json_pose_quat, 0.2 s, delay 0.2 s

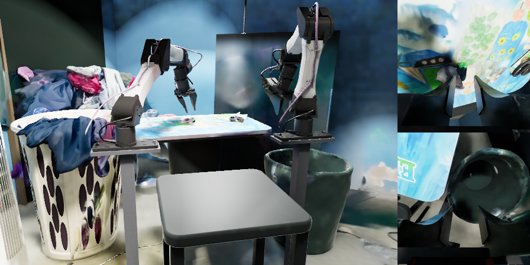R 247 -347 68, 33 15 -93, 40 -92 -1, 48. L 434 24 58, 14 -24 -96, 3 -97 24, 35. Camera -937 274 286, 95 -20 -24, -21 -98 0
{"right": {"position": [0.247, -0.347, 0.068], "rotation": [0.040, -0.962, -0.202, -0.179], "gripper": 0.048}, "left": {"position": [0.434, 0.024, 0.058], "rotation": [0.120, 0.990, 0.023, 0.066], "gripper": 0.035}}

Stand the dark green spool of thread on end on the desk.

{"left": {"position": [0.431, 0.022, 0.031], "rotation": [0.111, 0.992, 0.032, 0.048], "gripper": 0.036}}
